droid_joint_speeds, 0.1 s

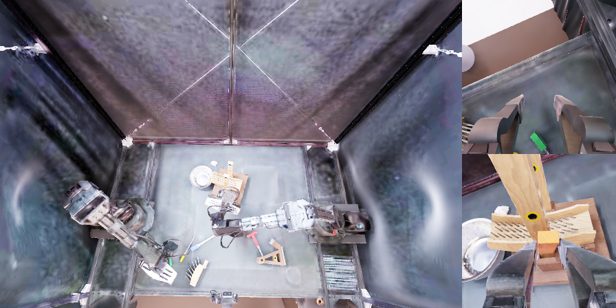R joints 7 38 -17 -58 93 131, 122 15 125, 87 -14 -48, -27 -94 -20, 19. L joints -38 -3 43 -27 48 -89, -250 293 65, -32 13 -94, 41 91 -1, 35. Camera -165 3 1142, 42 -1 -91, 1 -100 1

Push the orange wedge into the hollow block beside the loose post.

[-0.01, -0.01, 0.06, 0.02, 0.00, -0.02, 0.91, 0.00, 0.00, 0.00, 0.00, 0.00, 0.00, 0.43]
